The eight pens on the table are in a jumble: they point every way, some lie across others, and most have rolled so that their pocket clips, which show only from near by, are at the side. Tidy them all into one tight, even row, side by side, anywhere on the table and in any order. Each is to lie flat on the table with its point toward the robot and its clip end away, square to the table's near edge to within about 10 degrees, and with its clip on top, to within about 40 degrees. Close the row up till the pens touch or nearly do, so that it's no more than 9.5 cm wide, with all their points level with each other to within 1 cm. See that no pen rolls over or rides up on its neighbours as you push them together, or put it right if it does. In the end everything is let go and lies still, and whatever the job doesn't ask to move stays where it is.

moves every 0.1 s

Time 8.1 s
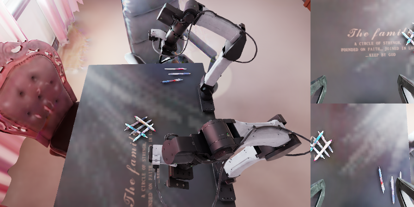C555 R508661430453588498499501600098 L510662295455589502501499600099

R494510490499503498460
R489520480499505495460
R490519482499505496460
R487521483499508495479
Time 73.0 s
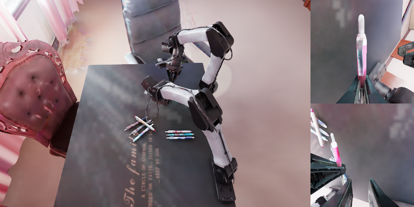C555 R526712433481580443544559568025 L522719414538571559532430564008

R505502499 L500505450481488506500
R503501499 L502505448480487506500
L501505451481488505500
L502504450480487506500
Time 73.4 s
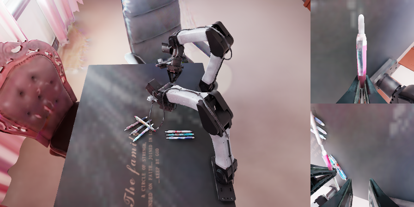C555 R527712432483580442545558568025 L525718402529580552528441576008

L502507448479487506500
L504509450480488505500
L504510449480487505500
L504512447479487505500
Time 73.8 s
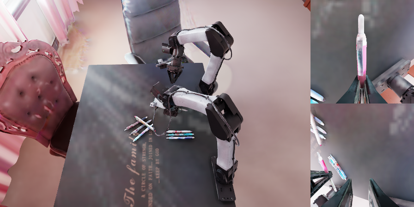C555 R527712432483580442545558568025 L527719390521588542524454585008

L504512450480488505500
L504513448480487505500
L505514446479487506500
L505514449480488505500
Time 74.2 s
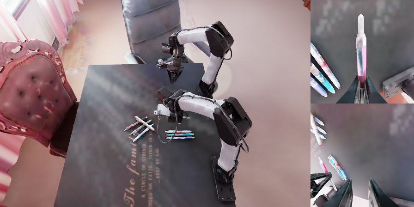C555 R527713432483580442546558567025 L530722379515594530518467593008

L504515448480487506500
L504517448480487506500
L506518448480488506500
L501512461484490505500
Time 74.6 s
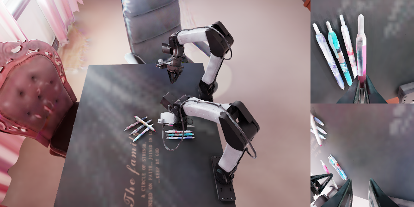C555 R527713432483580442546558567025 L533726367510598518510481598008

L499510466486492505500
L500510468487492505500
L502511466487493504500
L501510468488493504500
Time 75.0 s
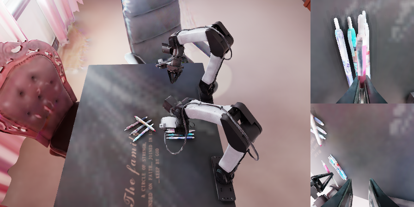C555 R527713432483580442546558567025 L534728362507599512506488599008

L499508472489494504500
L499507474490494504500
L499507475490494504500
L499506475490495504500
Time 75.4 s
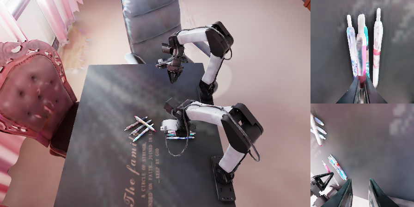C555 R527713432483580442546558567025 L535730359505600508503492600008

L499506475490495504500
L499505476491495503500
L499504479492496503500
L498503481493496503500
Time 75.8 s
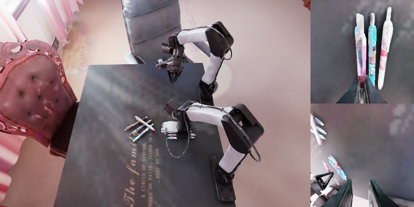C555 R527713432483580442546558567025 L535731357504600506502494600008

L498503483493497503500
L498502483493497502500
L498502483493497502500
L498502483493497502500
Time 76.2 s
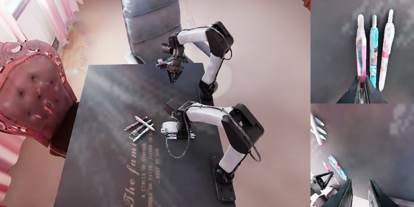C555 R527712432483580442546558567025 L534731356503600504501496600008

L500502485494498502500
L501501489495498501500
L501500493497499500500
L501500497
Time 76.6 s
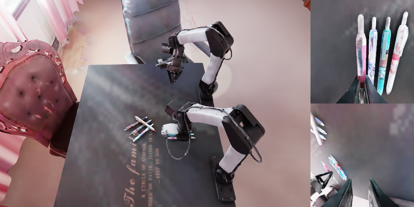C555 R527712432483580442546558567025 L534731353501600500499500600008

hold
hold
hold
hold
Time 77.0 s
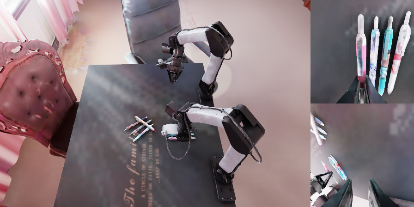C555 R527712432483580442546558567025 L535731352501600499499501600008

R495501493503500500513 L500508501
R489503486505501499513 L499515501
R484504479508502498507 L499515501
R481504476509502497500 L498513502
